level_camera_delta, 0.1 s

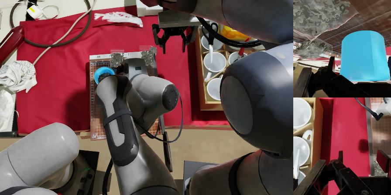R 91 727 410, 4 91 -40, -100 1 -9, 61. L -150 827 349, -62 66 43, -57 0 -82, 88. Camera 907, 0 95 32, 100 0 0

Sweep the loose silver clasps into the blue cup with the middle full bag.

R500500500500500500501 L505491495500500500500
